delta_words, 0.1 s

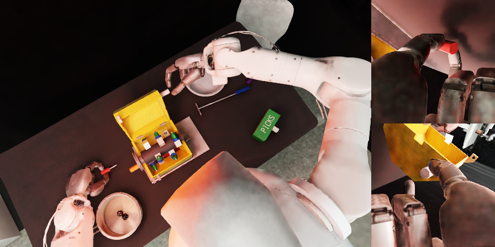R -42 810 351, -47 64 -61, 35 -50 -79, 32, tips -54 -72 197, -51 -115 198, -28 -77 96, -8 -81 89, 10 -88 81. L -310 1015 96, 40 85 34, -69 3 72, 12, tips -48 83 191, -48 103 192, -29 79 95, -10 81 92, 9 87 81. Camera 1038, 0 96 27, 100 0 0

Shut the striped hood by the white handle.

R right 0 tipaway 0 open 1t500500500i500500500 L up 12 tipaway 0 close 12
